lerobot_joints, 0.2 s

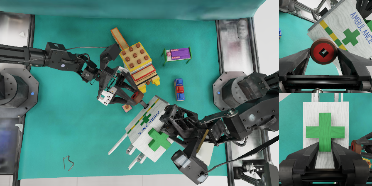R joints 28 -13 14 -10 62 -24, -157 -117 285, -9 49 -87, 58 73 35, 22. L joints 10 7 34 59 -48 -79, -43 -24 211, -48 -86 -17, -73 29 62, 51. Camera -145 -12 826, 18 -5 -98, 0 -100 5
{"right_j1.pos": 28.5, "right_j2.pos": -13.1, "right_j3.pos": 13.6, "right_j4.pos": -9.8, "right_j5.pos": 61.5, "right_j6.pos": -24.1, "right_grip.pos": 33, "left_j1.pos": 10.3, "left_j2.pos": 7.4, "left_j3.pos": 34.5, "left_j4.pos": 58.7, "left_j5.pos": -47.8, "left_j6.pos": -79.2, "left_grip.pos": 78}

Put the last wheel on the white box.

{"right_j1.pos": 28.5, "right_j2.pos": -13.1, "right_j3.pos": 13.6, "right_j4.pos": -9.8, "right_j5.pos": 61.5, "right_j6.pos": -24.1, "right_grip.pos": 0, "left_j1.pos": 10.1, "left_j2.pos": 8.0, "left_j3.pos": 34.2, "left_j4.pos": 58.6, "left_j5.pos": -47.6, "left_j6.pos": -79.2, "left_grip.pos": 15}
